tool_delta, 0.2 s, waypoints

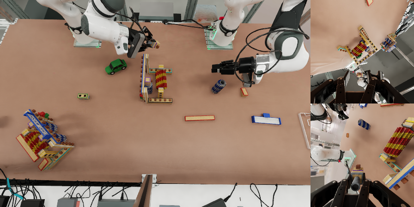R -16 649 568, 73 63 29, -49 76 -43, 31. L 306 659 417, -90 40 14, -36 -55 -75, 53. Camera 935, 0 95 32, 100 0 0

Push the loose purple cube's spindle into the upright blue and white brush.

R512499471515505500469 L481531527494499515501
